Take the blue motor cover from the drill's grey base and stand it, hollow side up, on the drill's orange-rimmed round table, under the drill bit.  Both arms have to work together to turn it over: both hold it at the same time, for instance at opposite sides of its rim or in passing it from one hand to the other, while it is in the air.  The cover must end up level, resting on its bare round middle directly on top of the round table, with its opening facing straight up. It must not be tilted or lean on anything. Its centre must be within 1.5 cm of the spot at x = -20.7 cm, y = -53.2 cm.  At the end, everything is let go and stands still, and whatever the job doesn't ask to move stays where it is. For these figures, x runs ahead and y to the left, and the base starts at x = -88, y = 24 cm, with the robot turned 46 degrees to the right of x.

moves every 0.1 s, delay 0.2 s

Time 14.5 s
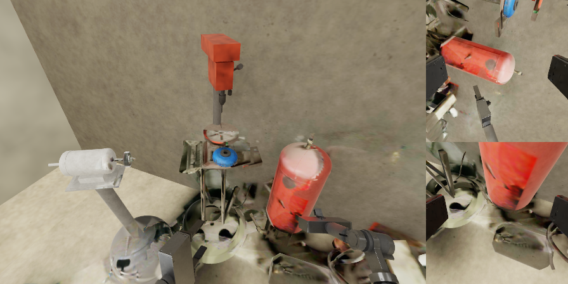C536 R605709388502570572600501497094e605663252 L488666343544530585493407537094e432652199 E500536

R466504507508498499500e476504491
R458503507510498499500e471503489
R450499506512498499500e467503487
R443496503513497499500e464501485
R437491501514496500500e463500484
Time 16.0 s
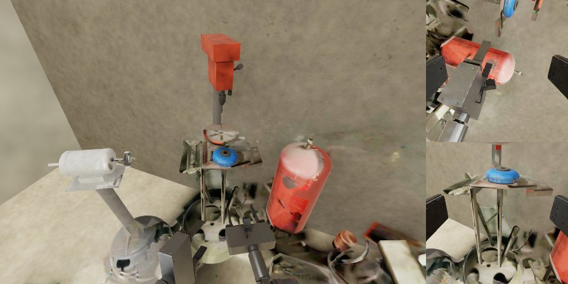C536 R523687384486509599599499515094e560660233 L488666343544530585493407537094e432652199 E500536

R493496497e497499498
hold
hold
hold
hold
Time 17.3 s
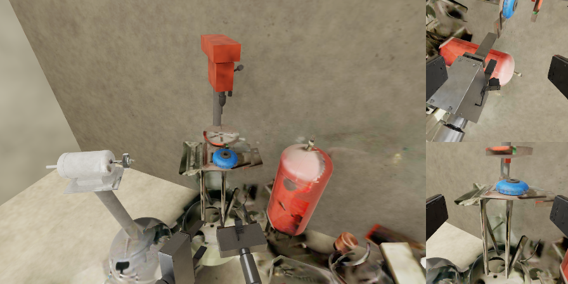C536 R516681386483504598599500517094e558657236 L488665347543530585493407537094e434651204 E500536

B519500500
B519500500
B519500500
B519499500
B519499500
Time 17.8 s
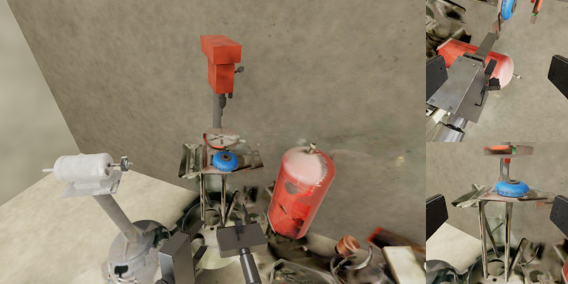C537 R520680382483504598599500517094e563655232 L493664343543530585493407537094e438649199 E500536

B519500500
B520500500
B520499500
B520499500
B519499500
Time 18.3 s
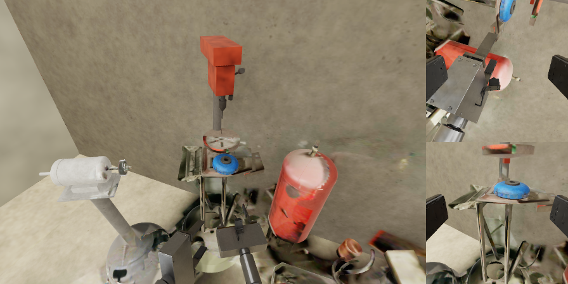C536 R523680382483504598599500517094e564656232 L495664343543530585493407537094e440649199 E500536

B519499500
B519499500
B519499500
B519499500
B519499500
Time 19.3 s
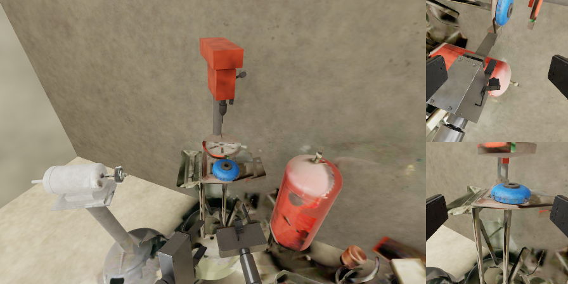C536 R517678384483504598599500517094e559654234 L489662345543530585493407537094e435647201 E500536

B519499500
B519499500
B519499500
B519499500
B519499500
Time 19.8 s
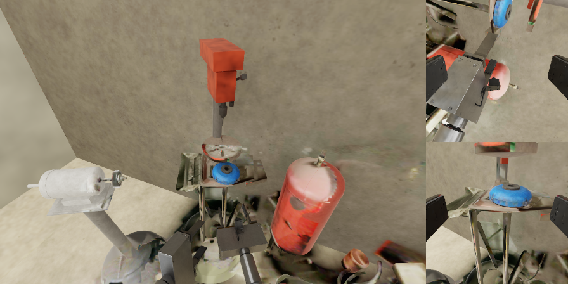C537 R521679380483504599599500517094e563655230 L493663341543530585493407537094e439648198 E500536

B519499500
B519499500
B519499500
B520499500
B520499500
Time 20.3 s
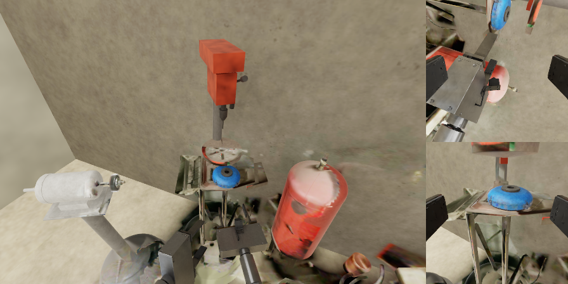C536 R519684383484504599599500516094e560659233 L491668345544530584493407537094e435653202 E500536

B520499500
B519499500
B519499500
B519499500
B519499500
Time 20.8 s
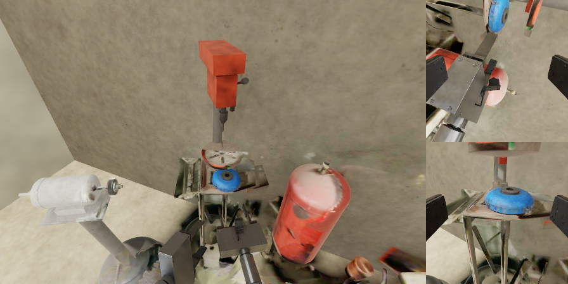C536 R519680383483504599599500517094e560655233 L491664345543530585493407537094e436649201 E500536

B519499500
B519499500
B519499500
B519499500
B520499500
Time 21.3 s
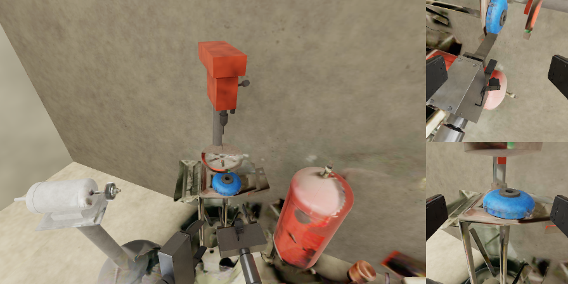C536 R521681382484504599599500516094e562657232 L493665344544530585493407537094e437650200 E500536

B520499500
B520499500
B519499500
B519499500
B519499500
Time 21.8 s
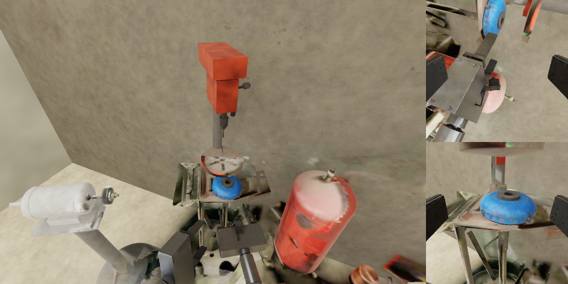C536 R515681383483504598599500517094e558657233 L488665344543530585493407537094e434651200 E500536

B519499500
B519499500
B519499500
B519499500
B519499500
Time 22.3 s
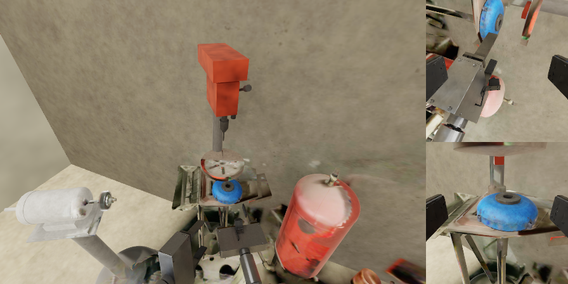C536 R519679382484504599599500516094e560655232 L491663344544530585493407537094e436649200 E500536

B519499500
B519499500
B519499500
B520499500
B520499500
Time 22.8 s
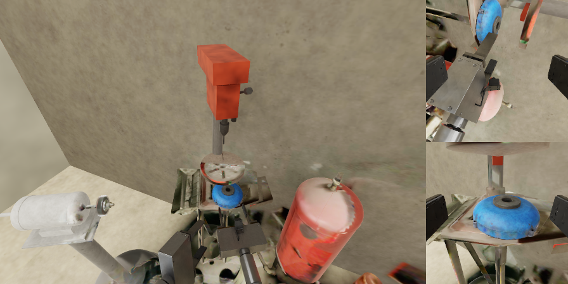C536 R522681381484504599599500516094e563657231 L494665343544530585493407537094e439650199 E500536

B520499500
B519499500
B519499500
B519499500
B519499500
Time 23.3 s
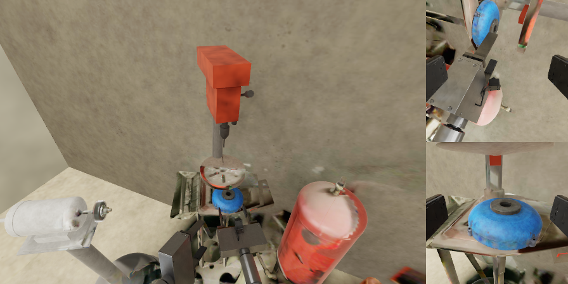C536 R522680382483504599599500517094e564656233 L494664344543530585493407537094e439649200 E500536

B519499500
B519499500
B519499500
B519499500
B515499499
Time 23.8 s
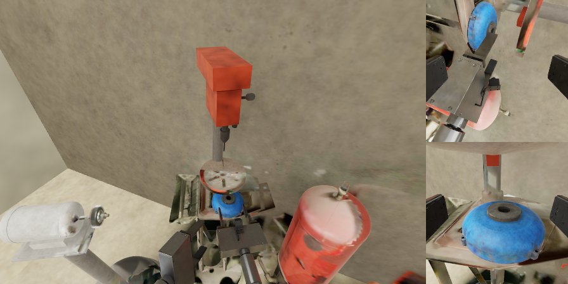C535 R520679383483504599599500517094e561654232 L492663344544530585493407537094e437648200 E500536

B510499500
B505499500
hold
hold
hold
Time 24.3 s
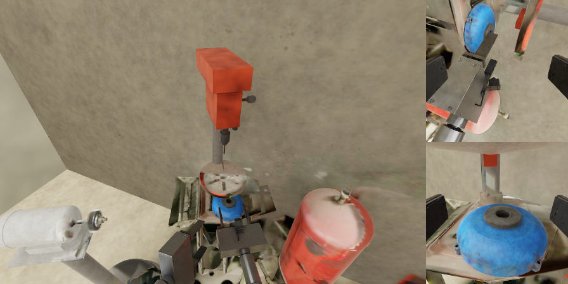C536 R520679382483504598599500517094e562655233 L492663343543530585493407537094e438648200 E500536

R500500503
R500501506
R499502510
R499502514
R499500510
R500501509
R499503512
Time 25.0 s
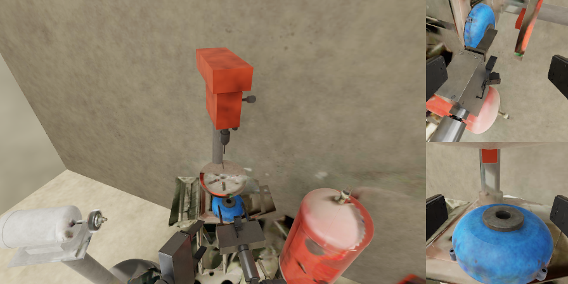C536 R519680386483504598599500517094e562655237 L492663343543530585493407537094e438648200 E500536

R500501509
R499501509
R499503511
R499501509e505501512
R500502508e506501511
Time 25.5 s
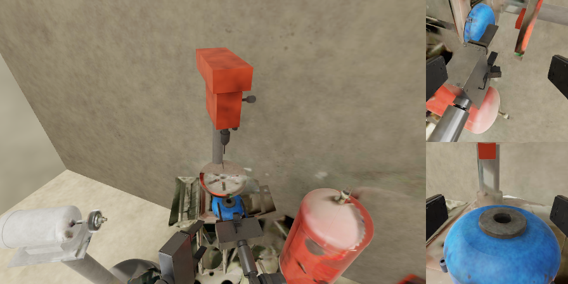C536 R519682391483505598599501517094e561655242 L492663343543530585493407537094e438648200 E500536

R500503509
R499502509
R500501506
R500502505
R500503506
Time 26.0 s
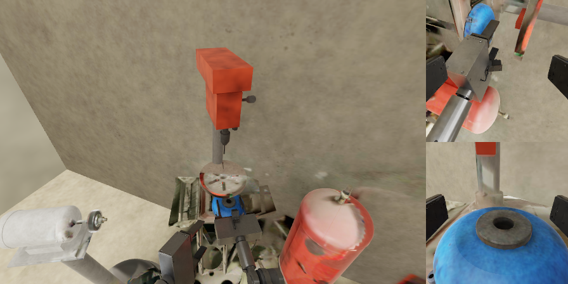C536 R518683395483504598598500517094e562654248 L492663343543530585493407537094e438648200 E500536

R499502506
R499501505
R500502505
R500502504
R500502504
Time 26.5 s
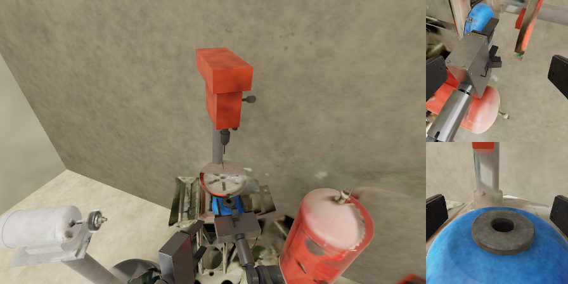C536 R518685398483504598599500517094e563654251 L492663343543530585493407537094e438648200 E500536

R500502504e505501507
R500502503e506501506
R501502503
R500501503
R500501503
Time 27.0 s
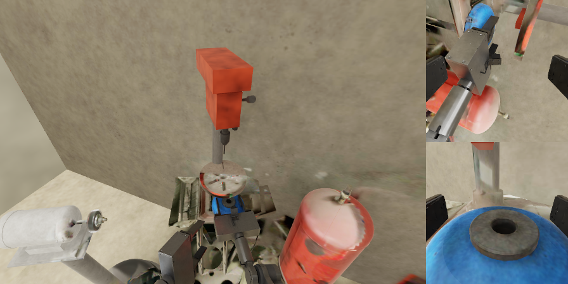C536 R517685399483504598599501517094e563654254 L492663343543530585493407537094e438648200 E500536

R500502503
R500501502
R500501502
R500502502
R500502503
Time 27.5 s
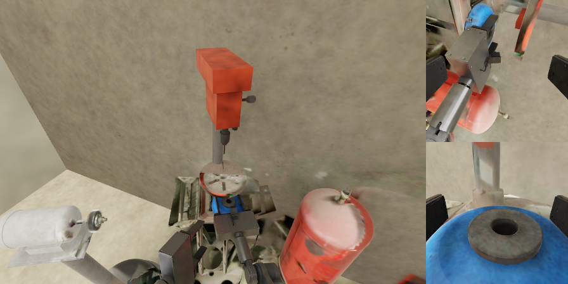C536 R517686401483504598598500517094e564654256 L492663343543530585493407537094e438648200 E500536

R500502503
R500502502
hold
hold
hold
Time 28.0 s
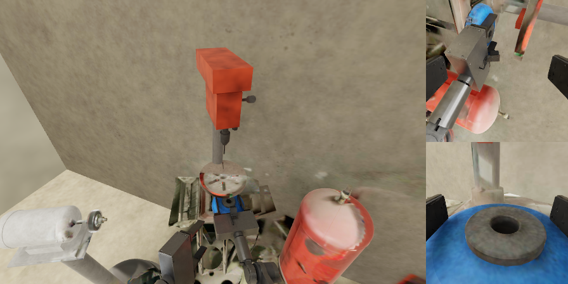C536 R517687402483504598598500517094e564653258 L492663343543530585493407537094e438648200 E500536

hold
R501501500500500499492
R502501500500500499492
R503502499
R503503499
R502502500
R500501500500500500460
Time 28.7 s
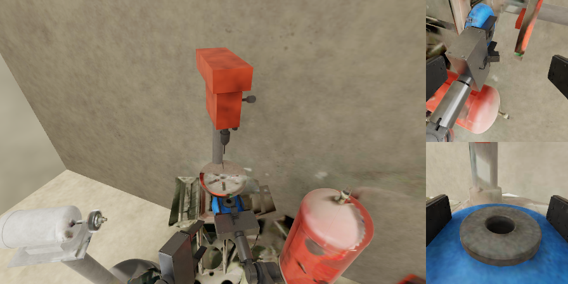C536 R518687402483504598599500517087e564653258 L492663343543530585493407537094e438648200 E500536

R500501500500500500460
R500501500500500500477
R500501500500500500485
R500501499500500499485
R500501499500500499485
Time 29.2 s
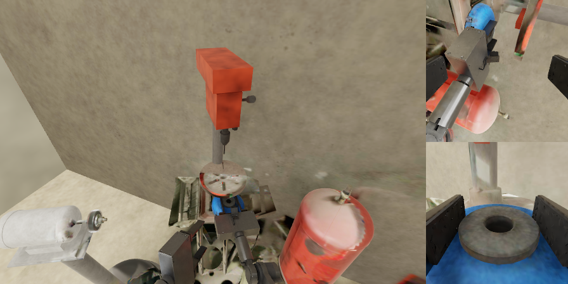C536 R518687402483503598599501517061e564654258 L492663343543530585493407537094e438648200 E500536

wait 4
R500497500
R500495499
R500491495
R501486492
R502483483500500503490
R502481476500500505490
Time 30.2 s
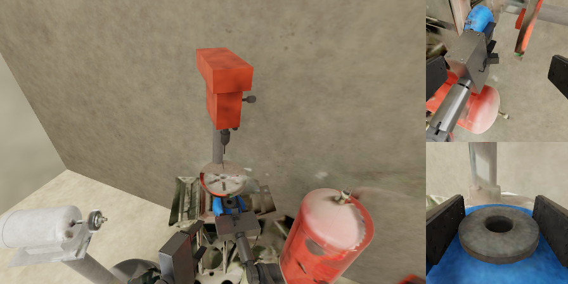C536 R519687399483506598599499517061e564654252 L492663343543530585493407537094e438648200 E500536

R502481471499500510490
R502480470498501514490
R502479469498501517490
R502480468498500519490e507502466
R503479469498500519490
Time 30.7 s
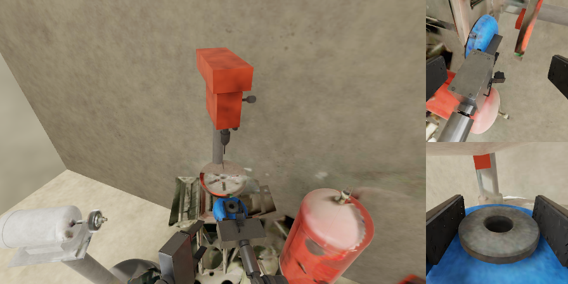C536 R520677385483505598597518516061e566656236 L492663343543530585493407537094e438648200 E500536

R503479469497501519490
R503479469497501520490
R502480469497500520490
R503481471498500520490
R503482473498501520490
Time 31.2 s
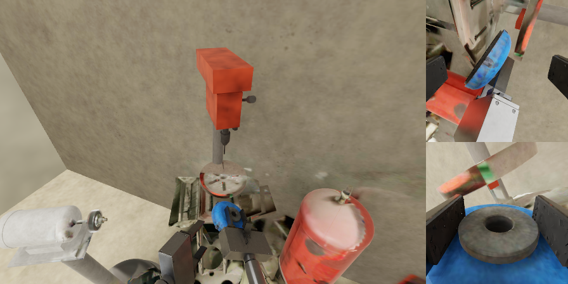C536 R522667369482505598585551513061e567655219 L492663343543530585493407537094e438648200 E500536

R502485478497501519490
R501487483497501520490
R501491489497501520490
R502493493498500520490
R501495497498500520490e509503501
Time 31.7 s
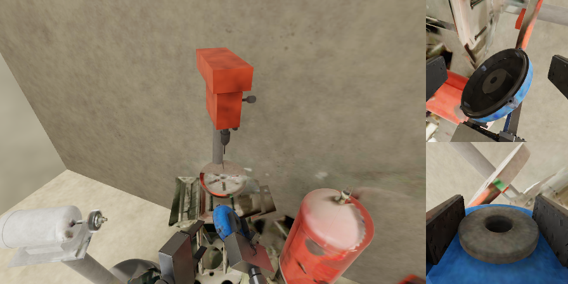C536 R522661359482504598565575509061e568653209 L492663343543530585493407537094e438648200 E500536

R501497500497501520490
R501497501497501520490
R501497500498501520490
R501497500498501520490
R500497500497500520490
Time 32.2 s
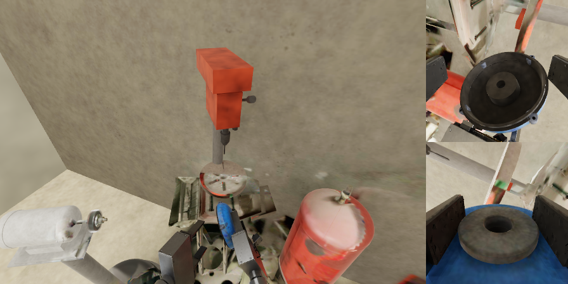C536 R522660358482503598532595503061e571654208 L492663343543530585493407537094e438648200 E500536

R501497501498500518490
R501497501498501516490
R501497500499501511490
R500497500500501507490
R500498500500500504490
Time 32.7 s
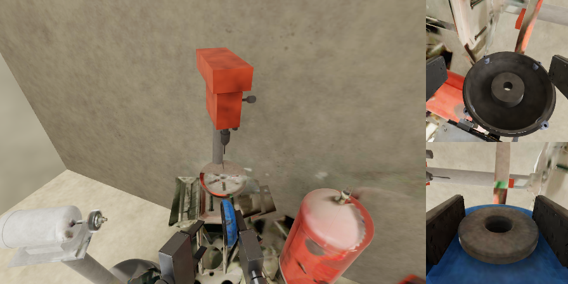C536 R522660358482502598504600499061e573655210 L492663343543530585493407537094e438648200 E500536

R501497501
R501497501
R501497500
R501497500
hold
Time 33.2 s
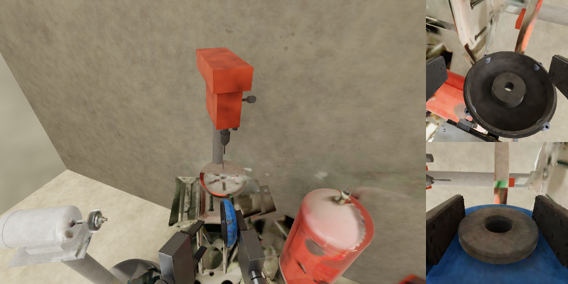C536 R522660358482502598502600499061e574655210 L492663343543530585493407537094e438648200 E500536

hold
hold
L502498501500500500486
L504497502500501501486
L508496503500502501495e489510513
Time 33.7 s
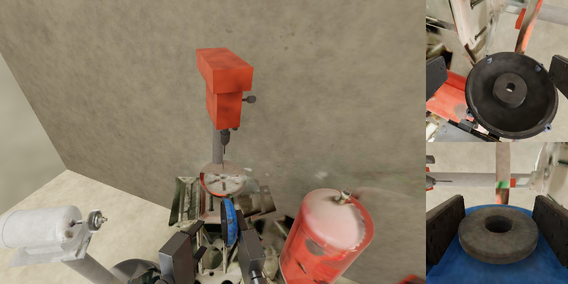C536 R522659358482501598501600499061e574655210 L492663343543530585493407537085e437649201 E500536

L511494504500502500500e485513518
L508496503
L508496504500503501500
L511495505500504501500e484513523
L508495504e481513522
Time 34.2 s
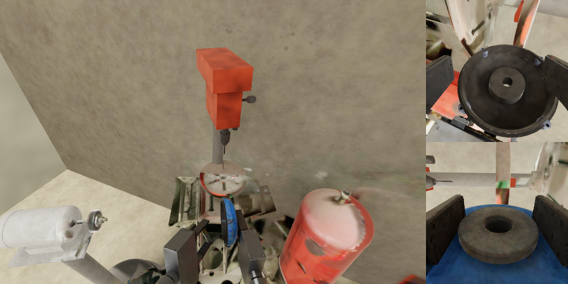C536 R522659358482501598501600499061e574655210 L497661345546532583495408538081e433653206 E500536

L508496504500502502500
L511495505500503501500
L508496504e486509521
L508498505e486508522
L510498506501501502500
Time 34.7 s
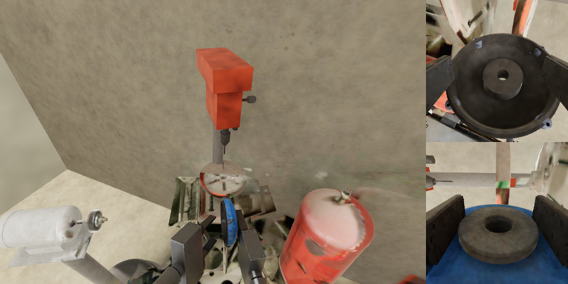C536 R522659358482501598501600499061e574655210 L502659347550532581496408539081e428657216 E500536

L509497505
L507500505e494504516
L507501506e491505519
L507501506
L505500504
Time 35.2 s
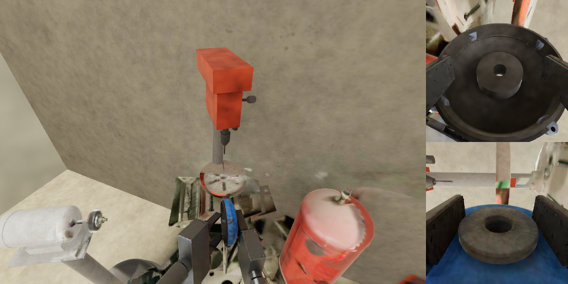C536 R522659358482501598501600499061e574655210 L506658349550532581498408538081e425659223 E500536

L505501503
L505500504e493503515
L505500504e490504517
L504501504
L504501503
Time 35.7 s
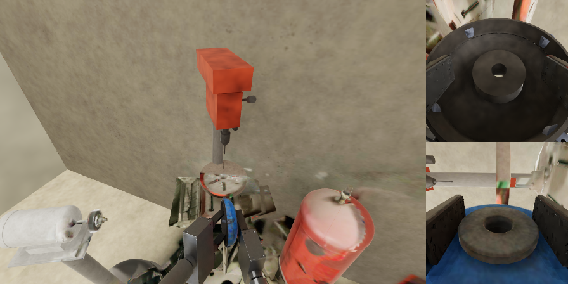C536 R522659358482501598501600499061e574655210 L509659352550532581498407538081e424660229 E500536

L503500502
L503500502e495502510
L503500503e493502512
L502501503
L503501502
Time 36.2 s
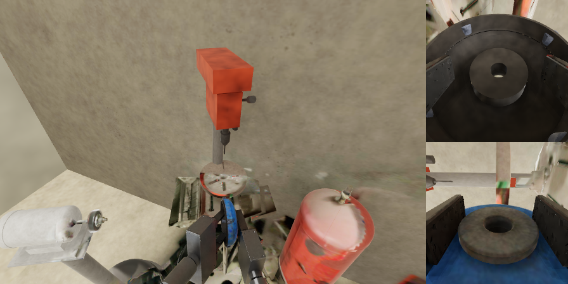C536 R522659358482501598501600499061e574655210 L511659353550532581498408538081e423661233 E500536

L503501502
L502500502e497501508
L502500502e495501509
L502500502
L502501502
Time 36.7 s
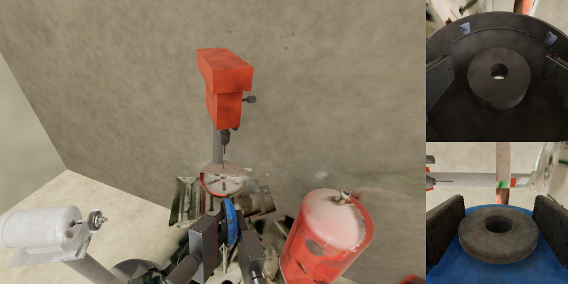C536 R522659358482501598501600499061e574655210 L513660354550532581498408538081e422661236 E500536

L502500502
L503500502
L503501502
L502500502e497500507
L502500501e496501507
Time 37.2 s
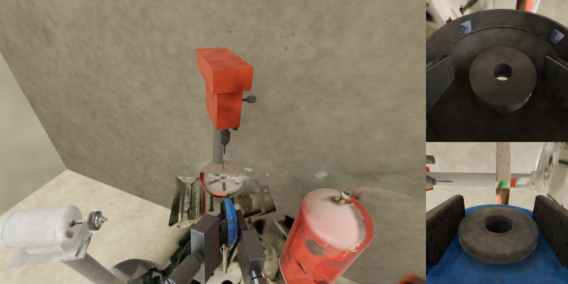C536 R522659358482501598501600499061e574655210 L514661354550533580499408538081e422661237 E500536

L501500501500500500464
L500500500500500500464
L500500500500500500483
L500500500500500500485
L500500500500500500485
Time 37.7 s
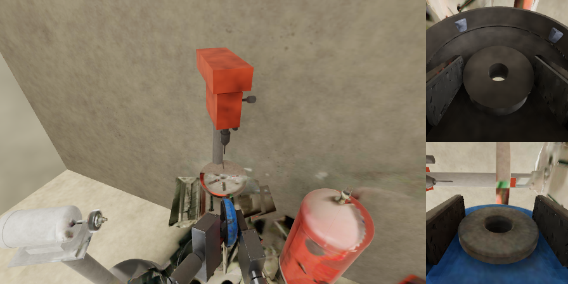C536 R522659358482501598501600499061e574655210 L514660355550532581498407538061e421661239 E500536

L500500500500500500484
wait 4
R500500500500500500534
R500500500500500500534
R499501500500500499519
R499502500 L501498500
L500498500
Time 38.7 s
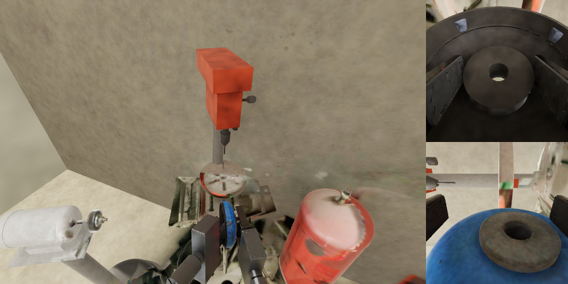C536 R523658358483501599500600499093e574655210 L513662355549534580499408539061e421661239 E500536

hold
R501500500
R503500500
R508500501 L500499500500501502490
R512500502 L500497500501502503490
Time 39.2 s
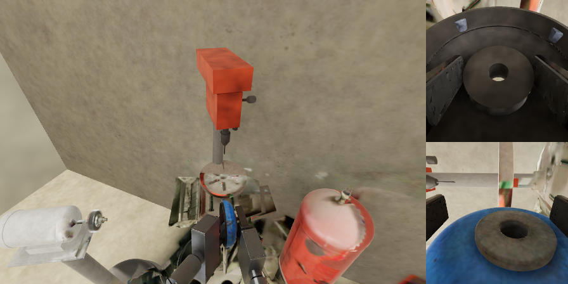C536 R522658358483501598500600500093e574656210 L514662355549533580499408539061e420661240 E500536

R513501502 L500493500503504507490
R512500502 L500492500504505511490
R513500503 L500489501505506513490
R513500503 L500488500506508515490
R513500502 L500486500506508515490e500497520
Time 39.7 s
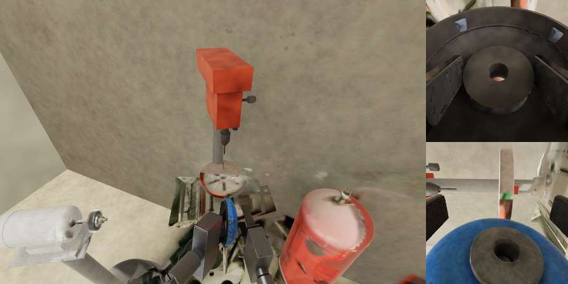C536 R529658360483500598501600500093e578656210 L514659355550537578516407533061e418661247 E500536

R513500502 L500487501506507515490e506497514
R513500502 L500487501505507514490
R513500502 L500487502506508515490
R512500502 L500487505506508515490e507494519
R512500502 L500488507506507515490e513494515
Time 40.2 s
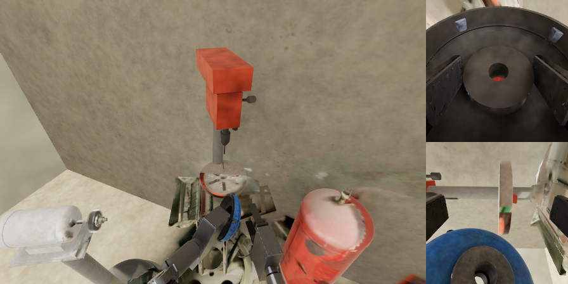C536 R535658361483500598501600500093e582657210 L514652355551542575545413518061e418660258 E500536

R508500501 L500492504503504508490
R508500501 L500494506503504508490
R509500502 L500493510504506512490e508493517
R508500502 L499493509504505510490e510495510
R509500501 L500495508504505510490
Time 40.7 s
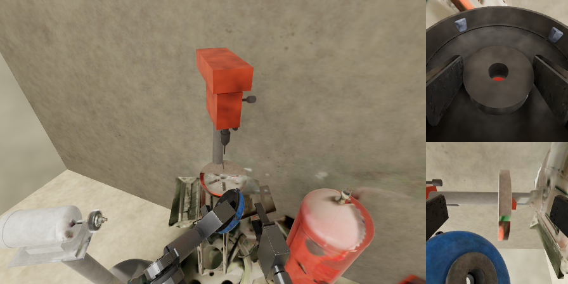C536 R540658361483501598501600499093e586658210 L514647359550547573565424505061e420657268 E500536

R512500502 L500497511505507514490
R510500502 L500497514506507515490
R506500501 L499499514506507516490e505491518
R502500500 L499500514506508516490e507492514
L500500513505508515490
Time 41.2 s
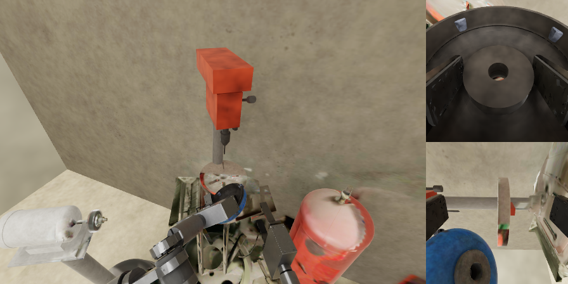C536 R544658362483501598501600499093e589658211 L514646364547551572579439491061e421653278 E500536

L499500513506507515490
L499499514507507515490e503490517
L499500514506508516490e506491513
L499500513505507516490
L499499513506507515490
